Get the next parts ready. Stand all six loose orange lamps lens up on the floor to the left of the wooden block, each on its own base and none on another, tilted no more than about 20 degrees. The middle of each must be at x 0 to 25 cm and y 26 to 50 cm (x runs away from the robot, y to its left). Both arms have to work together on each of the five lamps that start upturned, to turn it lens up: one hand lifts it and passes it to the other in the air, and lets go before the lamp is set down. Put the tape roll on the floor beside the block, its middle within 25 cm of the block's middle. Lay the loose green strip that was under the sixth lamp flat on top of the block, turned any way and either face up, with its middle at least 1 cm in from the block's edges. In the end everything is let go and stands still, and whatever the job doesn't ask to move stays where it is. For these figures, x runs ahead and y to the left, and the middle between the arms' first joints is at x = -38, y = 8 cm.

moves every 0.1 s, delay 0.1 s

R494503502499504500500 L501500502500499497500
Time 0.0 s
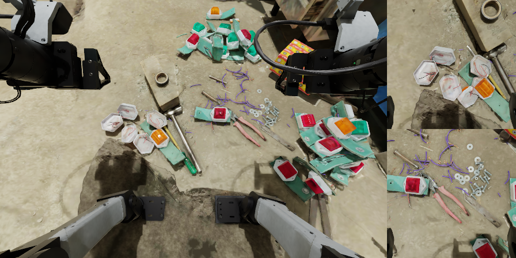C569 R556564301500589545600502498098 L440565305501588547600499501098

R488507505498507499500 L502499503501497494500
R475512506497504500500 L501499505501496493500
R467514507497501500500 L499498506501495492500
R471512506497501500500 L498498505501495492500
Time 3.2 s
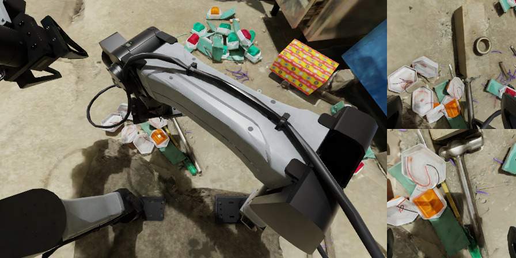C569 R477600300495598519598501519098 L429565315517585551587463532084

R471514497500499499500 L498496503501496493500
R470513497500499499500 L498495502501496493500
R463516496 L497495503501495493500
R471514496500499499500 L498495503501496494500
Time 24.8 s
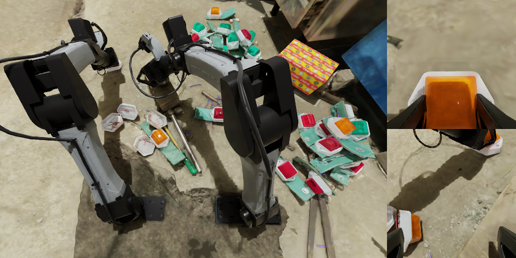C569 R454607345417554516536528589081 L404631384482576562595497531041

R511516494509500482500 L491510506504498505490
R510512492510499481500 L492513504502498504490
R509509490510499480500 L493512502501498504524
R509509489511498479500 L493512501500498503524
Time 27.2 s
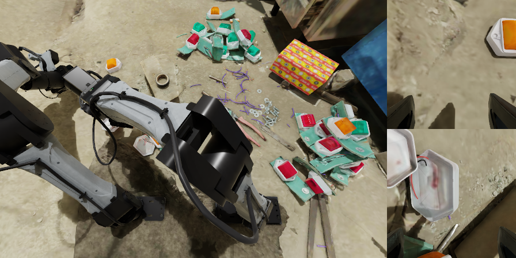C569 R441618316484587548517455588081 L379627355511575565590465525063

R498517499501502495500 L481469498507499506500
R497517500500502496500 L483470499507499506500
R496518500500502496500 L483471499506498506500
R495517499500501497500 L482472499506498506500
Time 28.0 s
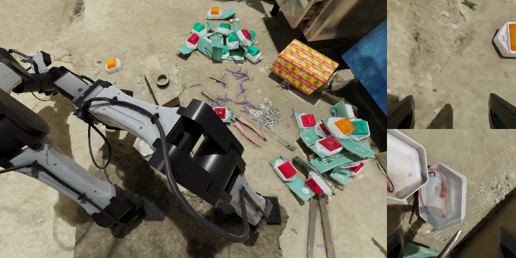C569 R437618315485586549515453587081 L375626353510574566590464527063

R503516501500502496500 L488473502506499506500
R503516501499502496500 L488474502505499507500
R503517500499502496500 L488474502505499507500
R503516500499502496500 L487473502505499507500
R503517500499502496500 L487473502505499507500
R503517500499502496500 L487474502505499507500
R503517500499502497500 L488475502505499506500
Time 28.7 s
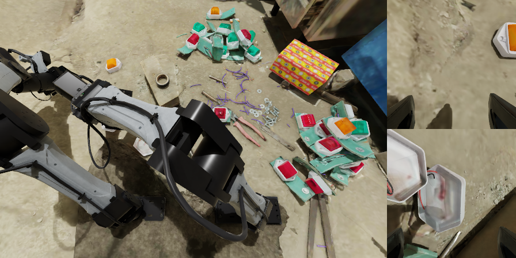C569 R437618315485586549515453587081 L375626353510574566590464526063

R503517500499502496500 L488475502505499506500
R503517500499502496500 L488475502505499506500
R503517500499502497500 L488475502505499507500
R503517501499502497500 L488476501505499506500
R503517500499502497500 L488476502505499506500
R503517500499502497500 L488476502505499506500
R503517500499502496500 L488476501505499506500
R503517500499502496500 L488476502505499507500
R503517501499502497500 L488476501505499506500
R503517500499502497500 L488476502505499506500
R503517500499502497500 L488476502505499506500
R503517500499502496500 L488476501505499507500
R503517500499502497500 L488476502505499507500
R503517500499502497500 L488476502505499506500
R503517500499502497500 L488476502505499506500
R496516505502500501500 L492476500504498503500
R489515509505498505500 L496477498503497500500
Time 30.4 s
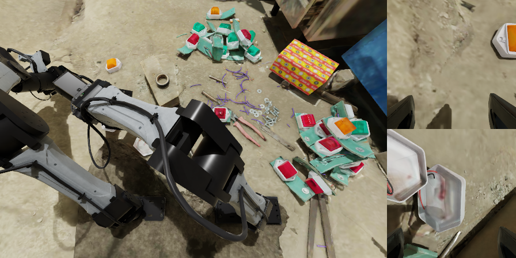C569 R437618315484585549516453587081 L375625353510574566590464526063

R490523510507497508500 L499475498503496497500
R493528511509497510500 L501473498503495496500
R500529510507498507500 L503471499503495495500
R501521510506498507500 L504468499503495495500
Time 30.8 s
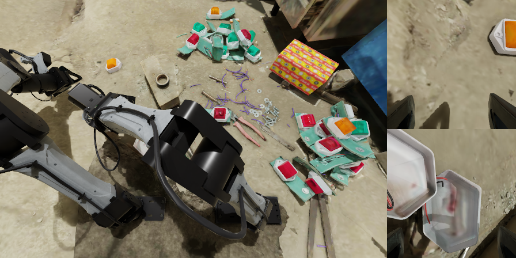C569 R437628316480583552515450585081 L377626352514575565587459529063

R495507513505499507500 L506467500503495495500
R496505513504500505500 L507465500503495495500
R497507511502500503500 L508465500503494494500
R498513510 L509465501502495494500
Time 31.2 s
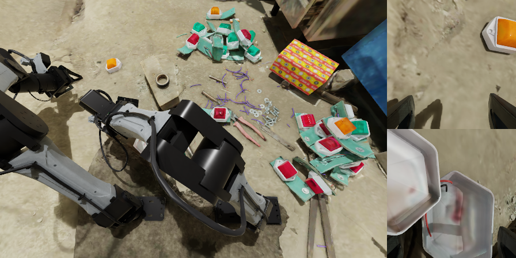C569 R436631318475579556517447583081 L380624350518575563581453534063

R499518510 L511466501502495493500
R499522510 L512467501502495493500
R498522511 L512467501502495493500
R499524510 L512466501502495493500
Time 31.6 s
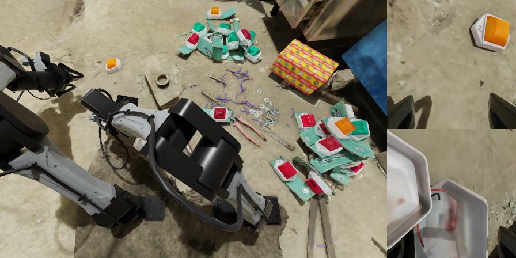C569 R434632320474578557518446582081 L384622349523575562574446539063

R501527509498500498500 L513466501502495492500
R503530507497500497500 L513466501502495492500
R505531505496500496500 L513465501502495492500
R507532503496500495500 L512465501502495493500
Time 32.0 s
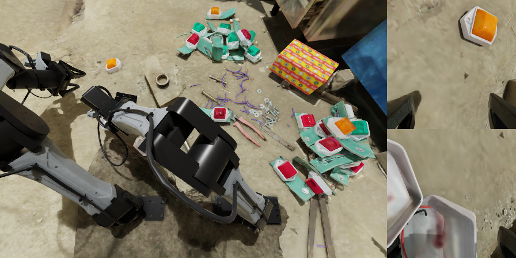C569 R432631323472576559520445581081 L389619349529574560566439544063

R508532500495500494500 L512465501502496493500
R509532498495500494500 L513466501502496492500
R510532497495500493460 L513466501502496492500
R511532496495499493460 L514467500501495492500
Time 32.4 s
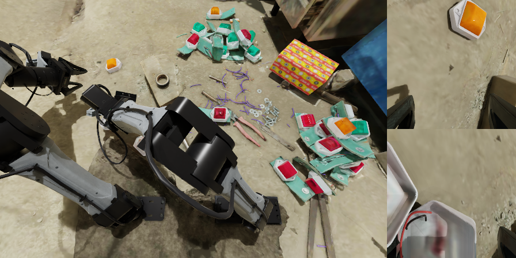C569 R431632324471576559520445581072 L393616348534573559558434548063

R510528497495500494460 L514466500501495492500
R510527497495500494460 L514466500501495492500
R511527497495500494460 L513466500501496492500
R511527497496500494460 L513467500501496492500
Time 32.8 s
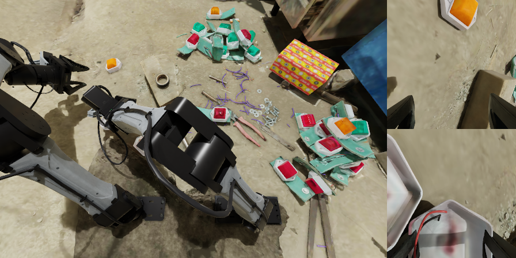C569 R431633324472576559520445581055 L398613348540571558548430552063

R514525496494499492490 L513467500501496492500
R518524495493499491490 L515468499501496491500
R513514495491498495490 L515467499501496491500
R508504495490498500490 L514466499501495491500
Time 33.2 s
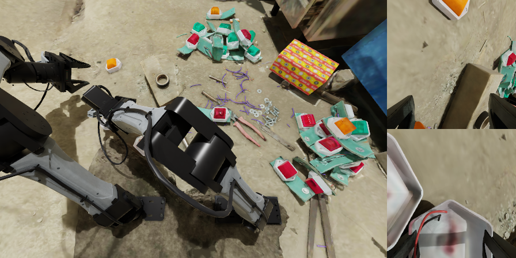C569 R431633324472576558519445581055 L402610347546568557538427556063

R509495499486499507490 L514466500501495491500
R509485503484499513490 L514467500501496491500
R510477507482500518490 L514467500501496491500
R507469510483500522490 L514468499500496491500
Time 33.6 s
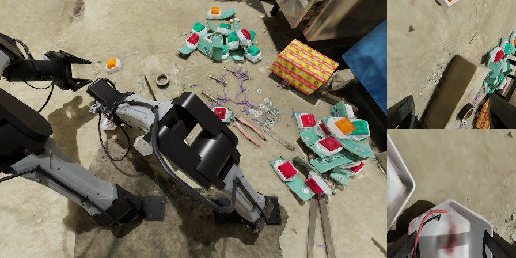C569 R433632325466580549521456587055 L407606347551565557528425560063

R503466508484500525490 L514468498500496491500
R499467505483499527490 L514467498500496491500
R497469504483498528490 L514467499500496491500
R495469505483498529490 L514467499500497491500
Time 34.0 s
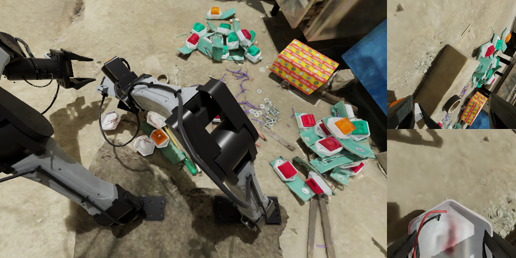C569 R436625330453578540530472591055 L410604347556562556519425564063

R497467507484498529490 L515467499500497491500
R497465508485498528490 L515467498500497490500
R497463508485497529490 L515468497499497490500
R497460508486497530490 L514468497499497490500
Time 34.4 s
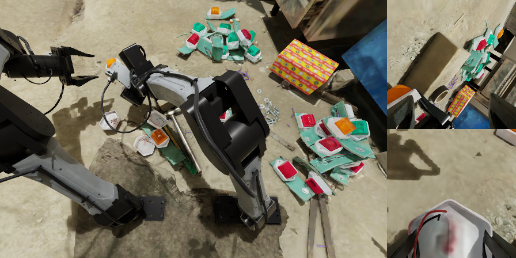C569 R437619334433569528536498593055 L415600347561557555508427567063

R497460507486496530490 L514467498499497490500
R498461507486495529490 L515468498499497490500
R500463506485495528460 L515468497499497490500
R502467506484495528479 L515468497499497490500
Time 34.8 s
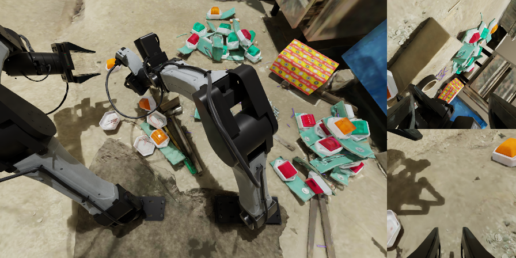C569 R438611339417553520534519592018 L419596347566552554498429571063

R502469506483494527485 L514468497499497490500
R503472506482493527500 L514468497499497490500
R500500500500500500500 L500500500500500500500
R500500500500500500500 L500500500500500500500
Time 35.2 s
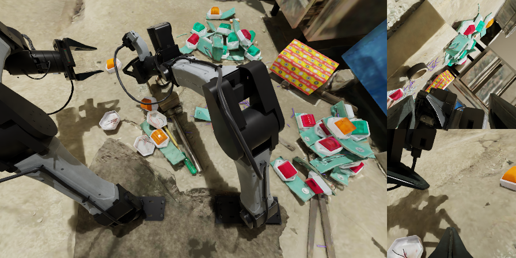C569 R439600343407533514526538589000 L422593346570548553489433574063

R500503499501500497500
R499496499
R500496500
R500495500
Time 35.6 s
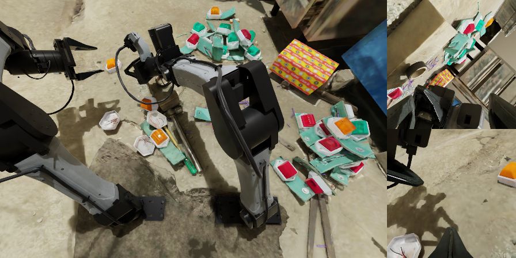C569 R440602343408535514528538588000 L422593346570547553489433574063

R500495500
R500495500
R500495500
R500495500
R500495501
R500495501
R502494501502500501514 L503504497503505505500
R504494500503501500509 L506508494507510509500
R507493500504501500512 L510512492509514511500
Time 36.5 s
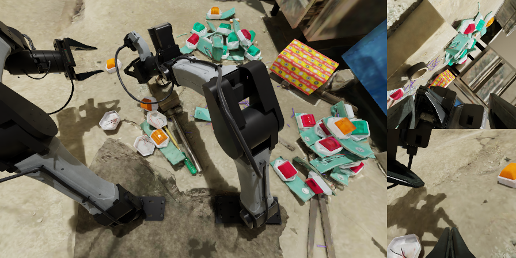C569 R440601343407535514528538588007 L422593346570548553492431572063

R509491499504502500500 L513515491509516512500
R512489499505502500511 L516519490509518512500
R513487498506503499508 L517522489509520512500
R515486500506503499511 L518525488509521512500
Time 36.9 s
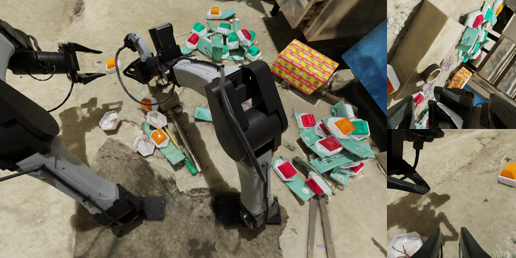C569 R440600342408535515528537589020 L425595345571551548512423563063

R517487501506504499507 L517526488509522512500
R518488501506504499511 L517525487510522512500
R519491500505505498508 L516524486510523512500
R518491500505505498512 L516523485510523512500
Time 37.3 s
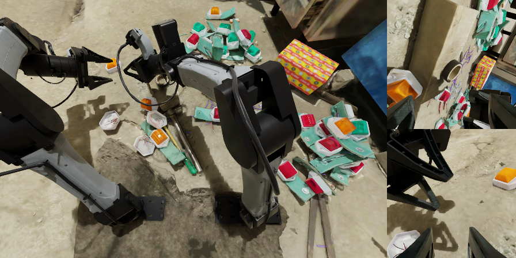C569 R444597341408535518530533590033 L429601343573555540534420549063

R518490501506505499508 L516523485510523511500
R517490501506505499512 L516523483509524511500
R517491501506505499508 L515523483509524511500
R516490502506505499511 L514522482509525511500
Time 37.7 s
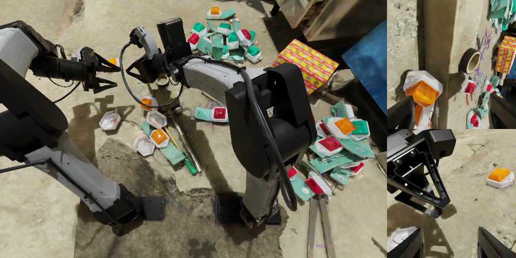C569 R448595340409536522534530589048 L433606340574560531553420529063

R515490502507505499507 L514521482509525511500
R515490503507505499507 L514520482508525511500
R515491503507505499500 L514519481508525511500
R514491503507505499500 L513518481508526510500
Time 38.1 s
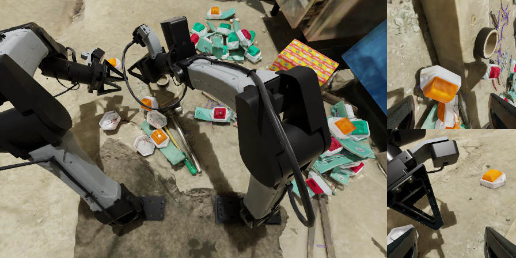C569 R451593340411536526537526589059 L436611337572566521567426505063

R513492502506505499500 L513515481508526510500
R512492502506504499500 L512512482508526510500
R511492502506504499500 L512511482507525510500
R510494502505504499500 L509508484505519507500
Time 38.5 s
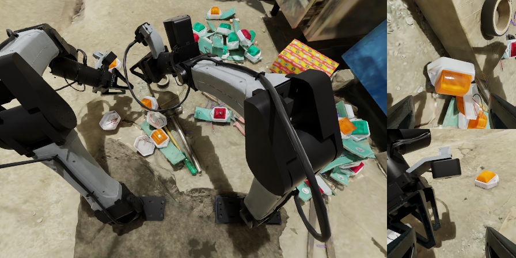C569 R454591340412537530539522589060 L440615333568572511573434480063

R510495502505504499500 L507505485505517506500
R509495502505503499500 L506503486505517507500
R509496502504503500500 L506501488505515506500
R509495501504503500500 L508498489505514505500
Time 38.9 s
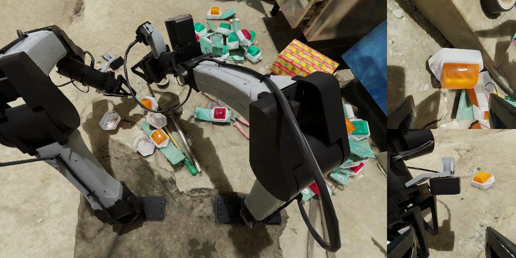C569 R455590340413537532541520589060 L441618331564576504572441464063

R509495501504503500500 L509496489504513505500
R508495501504503500500 L507494491503510504500
R507495501504502500500 L507492492503507503500
R507496502503502500500 L505490493502504501500
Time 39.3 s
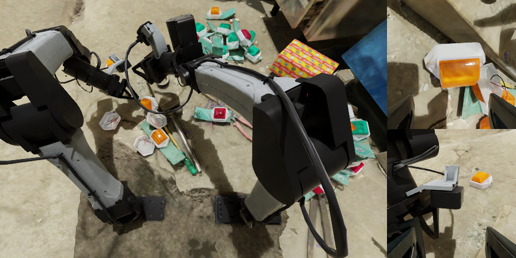C569 R456590339413537533542519589060 L443620329561579499570445454063

R506497502503502500500 L503490494
R506497502503502500500 L503490495
R505497502503502500500 L503490495
R505497501503502500500 L503490495
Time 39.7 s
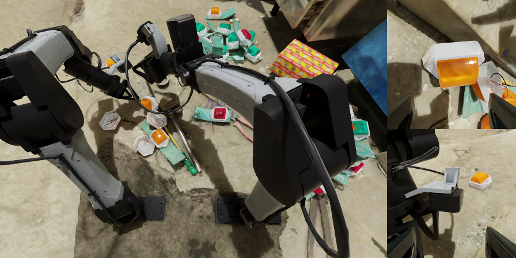C569 R456589339413537534542519589060 L443620329561579498569446452063

R505497501 L503490495
R505497501 L503490495
R505497501 L503491495
R505497501 L503494495
R504496502 L503498496
